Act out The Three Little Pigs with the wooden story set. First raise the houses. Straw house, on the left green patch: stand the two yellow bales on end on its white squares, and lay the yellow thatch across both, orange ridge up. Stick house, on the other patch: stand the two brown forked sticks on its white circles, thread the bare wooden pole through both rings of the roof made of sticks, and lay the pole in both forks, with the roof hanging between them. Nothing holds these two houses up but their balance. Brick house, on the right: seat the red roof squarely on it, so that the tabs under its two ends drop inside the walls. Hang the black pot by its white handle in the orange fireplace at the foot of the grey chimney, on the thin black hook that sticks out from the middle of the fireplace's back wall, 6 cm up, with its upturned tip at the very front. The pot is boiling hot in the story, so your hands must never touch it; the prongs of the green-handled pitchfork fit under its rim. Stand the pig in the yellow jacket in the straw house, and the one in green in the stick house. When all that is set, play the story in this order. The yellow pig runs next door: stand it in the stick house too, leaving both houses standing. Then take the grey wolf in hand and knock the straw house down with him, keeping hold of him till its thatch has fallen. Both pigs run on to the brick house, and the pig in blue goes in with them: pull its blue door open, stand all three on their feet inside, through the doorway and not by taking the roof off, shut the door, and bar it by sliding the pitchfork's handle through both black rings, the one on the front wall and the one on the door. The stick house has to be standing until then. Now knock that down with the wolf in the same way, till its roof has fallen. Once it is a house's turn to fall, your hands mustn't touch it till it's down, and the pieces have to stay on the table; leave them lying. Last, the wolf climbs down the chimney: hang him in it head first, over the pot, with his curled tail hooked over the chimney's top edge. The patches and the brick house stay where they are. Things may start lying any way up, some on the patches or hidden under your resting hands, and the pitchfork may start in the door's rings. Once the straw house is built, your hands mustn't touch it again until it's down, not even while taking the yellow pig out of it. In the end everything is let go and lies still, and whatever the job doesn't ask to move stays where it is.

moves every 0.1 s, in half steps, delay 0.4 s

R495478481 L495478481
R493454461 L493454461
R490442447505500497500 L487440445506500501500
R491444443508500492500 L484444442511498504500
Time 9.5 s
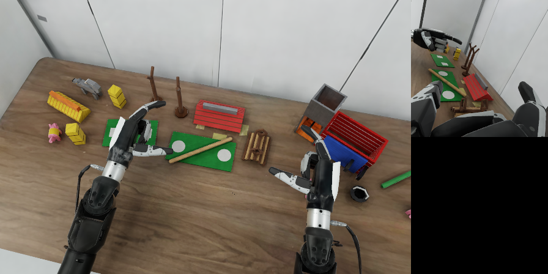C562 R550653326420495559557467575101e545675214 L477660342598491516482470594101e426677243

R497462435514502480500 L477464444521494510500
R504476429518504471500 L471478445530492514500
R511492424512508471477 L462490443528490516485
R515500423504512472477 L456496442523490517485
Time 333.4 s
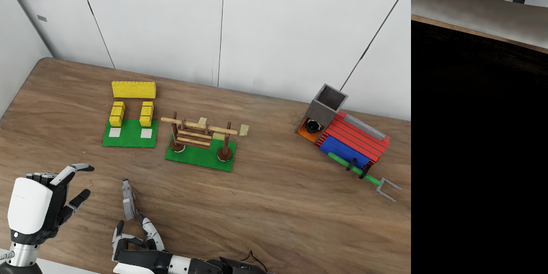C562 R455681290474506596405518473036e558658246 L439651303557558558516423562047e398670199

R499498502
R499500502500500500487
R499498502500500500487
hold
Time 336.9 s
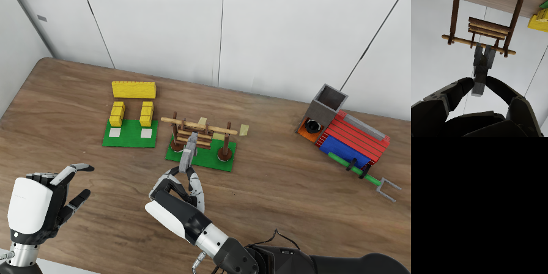C562 R487649310522505598404517520014e575640255 L439651303557558558516423562047e398670199

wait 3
R505500521
R510500543
R514500558500498498491
R514496560
R514492560
R514494560
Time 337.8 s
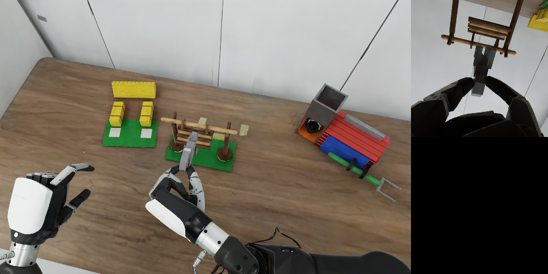C562 R488650313521506598404517520014e575638256 L439651303557558558516423562047e398670199

R509496539
R506496534501498498491
R501498531
R504496534
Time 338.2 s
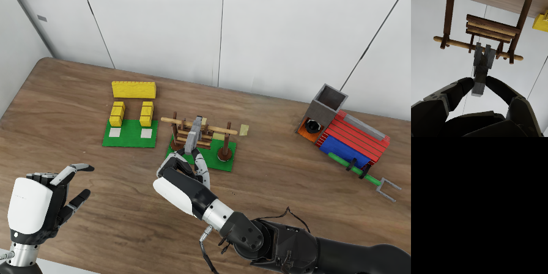C562 R490650324520506598403518519014e576634258 L439651303557558558516423562047e398670199

R502496524
R500498518
R500500516
R497498515
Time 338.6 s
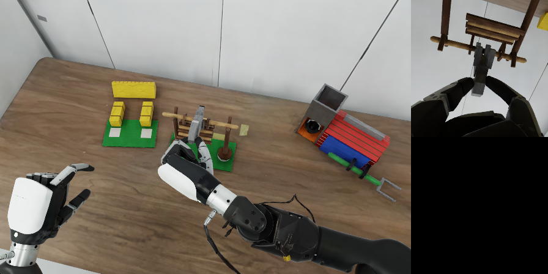C562 R492649330520505598404519519014e576632260 L439651303557558558516423562047e398670199

R497498515
R495498513
R497498515
R497498513498498500491
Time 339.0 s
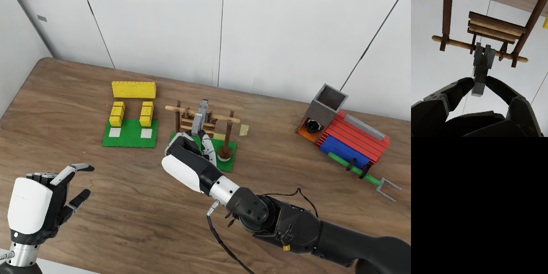C562 R493650334521505598404520520014e575631260 L439651303557558558516423562047e398670199

R496498507
R494498501
R493500497
R493500497
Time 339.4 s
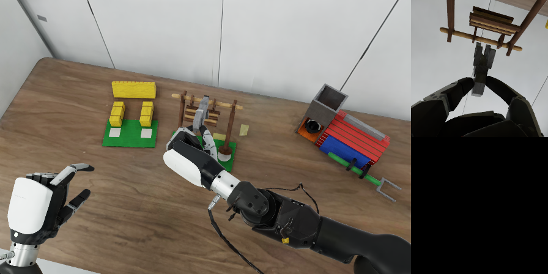C562 R494649337521505598404520520014e575631261 L439651303557558558516423562047e398670199

R496500499
hold
hold
hold
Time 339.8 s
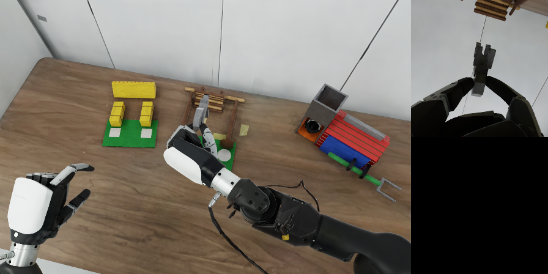C562 R493649337520505598404519519014e575630261 L439651303557558558516423562047e398670199

hold
R495490477
R489478451
R490468439
R496466439501502504491
R526462469501514512491
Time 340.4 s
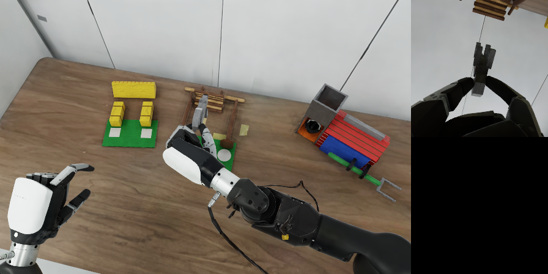C562 R493649336520506598404520519014e575630261 L439651303557558558516423562047e398670199

R546458495501522520491
R565460516499530523491
R571464524499534523491
R547478516499522515491
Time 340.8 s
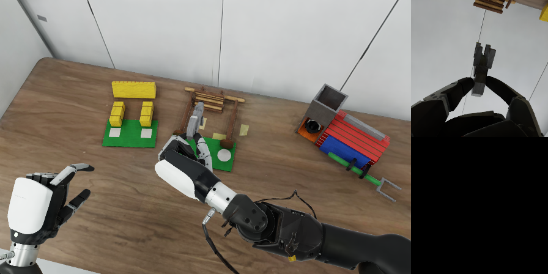C562 R491641326522506597403515521014e577630260 L439651303557558558516423562047e398670199

R547480516498522517491
R558478521497526521491
R547482518500520516491
R547484518500522516491
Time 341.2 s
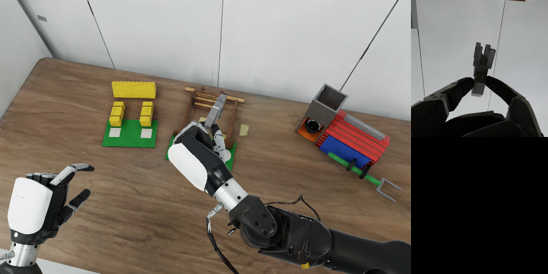C562 R502634330538510592408503538014e578631258 L439651303557558558516423562047e398670199

R561484523497528521491
R572480528496534526491
R572478528498534525491
R569480525496532528491e485522495
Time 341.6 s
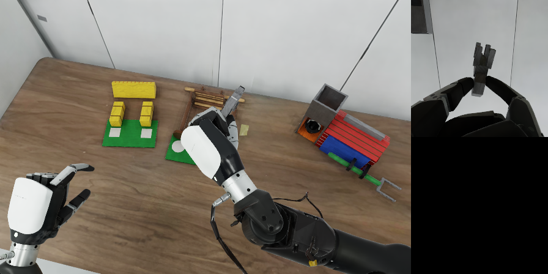C562 R510630334548516586413494550014e578632257 L439651303557558558516423562047e398670199

R569482523496530528491e483524496
R569486523497532530491
R569488523494532528491
R567488523495530530491
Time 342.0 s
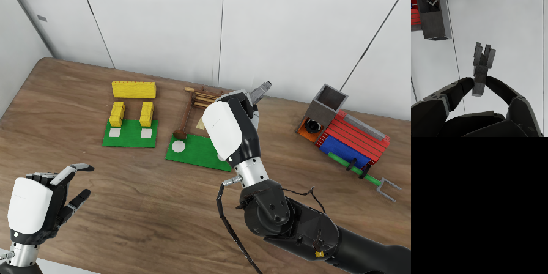C562 R523625340562527574428481567014e577634257 L439651303557558558516423562047e398670199

R567484521497530530491e475514508
R566482520497530530491e469516509
R564486518495528530491
R564492518495528532491
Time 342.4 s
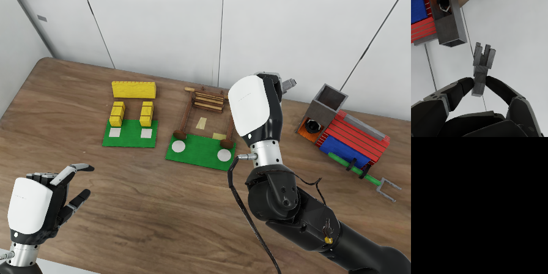C562 R536622344569542559448472581014e574637258 L439651303557558558516423562047e398670199

R566490518495528532491e467504516
R559486517497526531491e461504519
R557490516495526532491
R555494514493526532491
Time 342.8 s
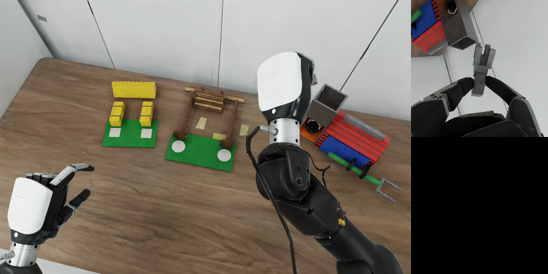C562 R551619349568559543473466590014e568638260 L439651303557558558516423562047e398670199

R555490514496526534491
R550488513496524534491e461484527
R548490511494522534491e457484528
R543496508494522536491
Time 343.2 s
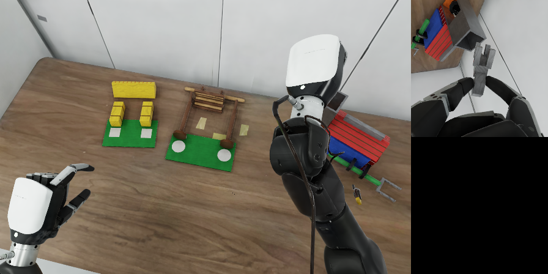C562 R561617352562572531493465594014e564637264 L439651303557558558516423562047e398670199

R543498508494522536491
R541498507494520536491
R534500506494518534491e467466526
R521498503495512522491e464480521
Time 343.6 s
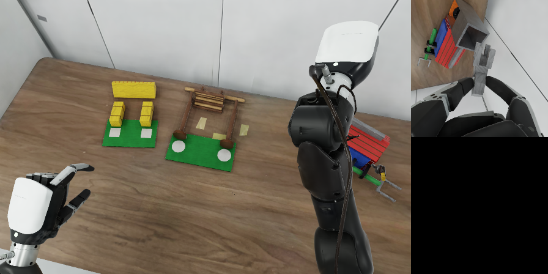C562 R571616354548586520515469594014e559633268 L439651303557558558516423562047e398670199

R511502504495510524491
R511506504494510526491
R515504503495510522491
R515502501495510522491e479474515
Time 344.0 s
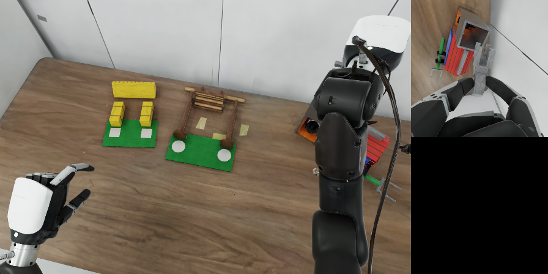C562 R578616355530594513532477592014e555628272 L439651303557558558516423562047e398670199

R514506499493510524491e475470516
R510506500494510526491
R502508501493508524491
R504508499493508524491
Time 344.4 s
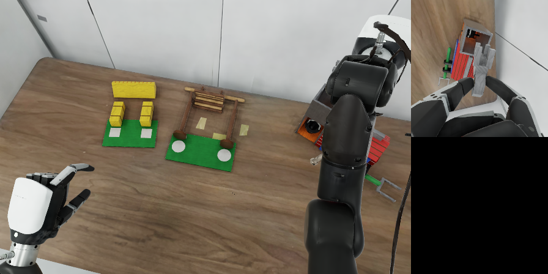C562 R581618356517598508540486591014e552623275 L439651303557558558516423562047e398670199

R504504499495506515491e488478509
R503500497497504507491e487490505
hold
R496498501
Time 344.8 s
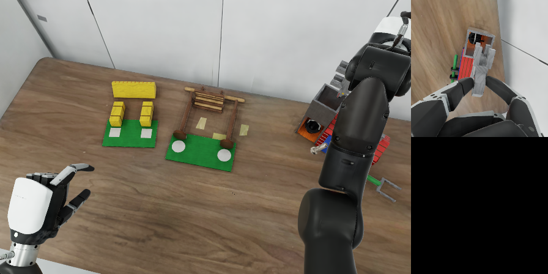C562 R582620357501600504546496589014e550618277 L439651303557558558516423562047e398670199

hold
hold
hold
hold
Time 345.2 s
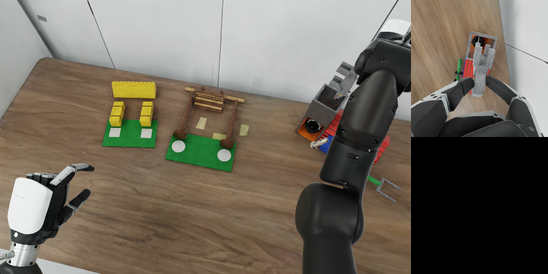C562 R582620356497600503548499588014e549616278 L439651303557558558516423562047e398670199

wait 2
R498512500502502500491
R496522501504502501491
R494520501
R496528499e473518498
R498524500502502501491e467516499
R490524502
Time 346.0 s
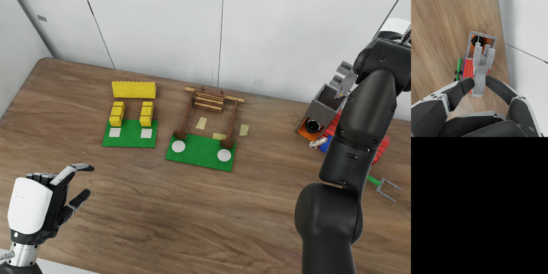C562 R582620356498600504548497588014e547617278 L439651303557558558516423562047e398670199

R490522502
R498522500
R500522500
R502520500e477508499
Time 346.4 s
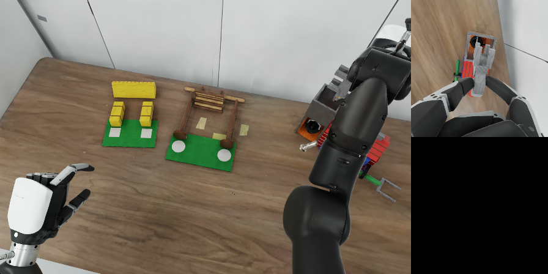C562 R582624356498600505549497587013e544620278 L439651303557558558516423562047e398670199

R500514500e478504501
R492508502
R493500504
R497498503
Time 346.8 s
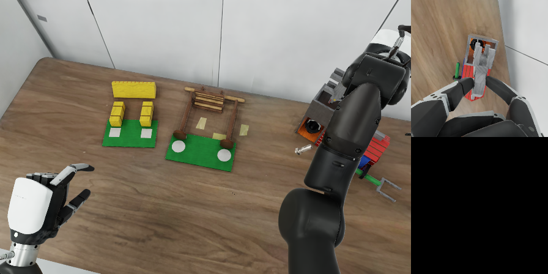C562 R583627356499600505549496587013e543621277 L439651303557558558516423562047e398670199

hold
hold
hold
hold
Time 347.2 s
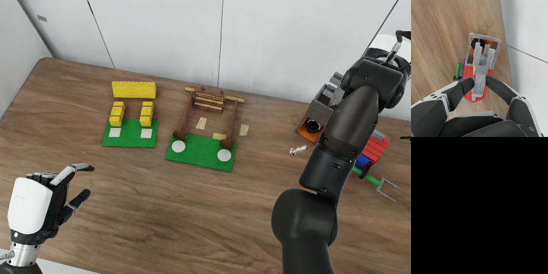C562 R582629356497600505549497587013e541622277 L439651303557558558516423562047e398670199

hold
R500510502
R501520504
R500528502
R500536498
R500538498e483516496
R500538498e483516496
R496534499
R498530499
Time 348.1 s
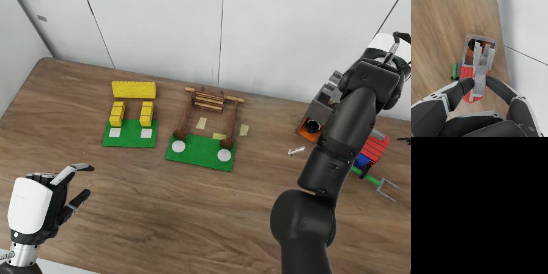C562 R582630357499600506549495587013e540623277 L439651303557558558516423562047e398670199

R501528496
R501526496
R500526498
R500524498
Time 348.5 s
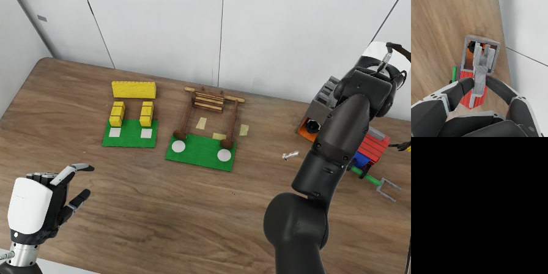C562 R582635357498600506549496587013e538626276 L439651303557558558516423562047e398670199

R501520498
R501514498
R501510498e490500500
R501506498e490500500
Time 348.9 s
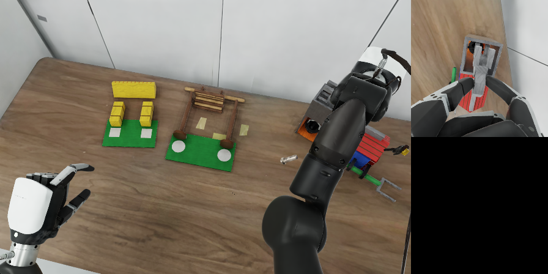C562 R582638357498600506548496587013e538627276 L439651303557558558516423562047e398670199

R498506499
hold
hold
hold
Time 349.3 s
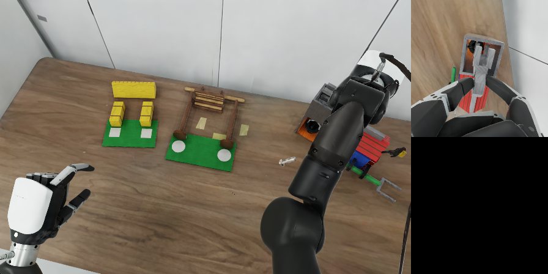C562 R582641356497600505549497587013e537628275 L439651303557558558516423562047e398670199

hold
R500504500500500502491
R500506500501500506491
R501508498501500506491
R503508497502498508491
R503510497502498508491
R503510497502498508491
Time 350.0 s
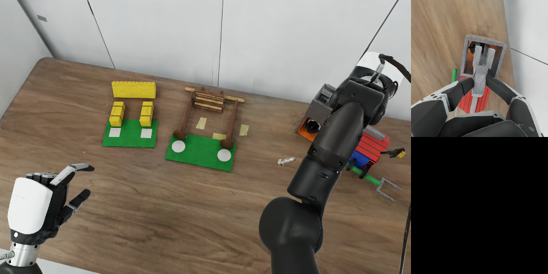C562 R582641357496600505549497587013e537628275 L439651303557558558516423562047e398670199

R503510497502498508491
R503510497500498508491
R501512498500498508491
R501512498500498508491
